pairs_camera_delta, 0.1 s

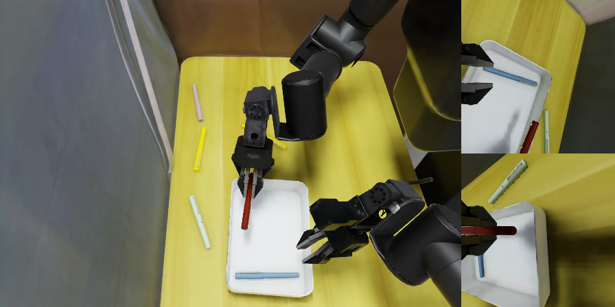R 43 81 856, -6 86 50, 99 13 -9, 12. L 156 198 765, -56 59 58, -29 -80 53, 23. Camera 854, 0 -55 -84

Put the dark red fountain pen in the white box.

R: position x=+1 y=+33 z=-18 rotation rx=+0.5 ry=-3.2 rz=-4.6 grip=-12 | L: position x=+0 y=+0 z=+0 rotation rx=+0.0 ry=+0.0 rz=-0.1 grip=+2
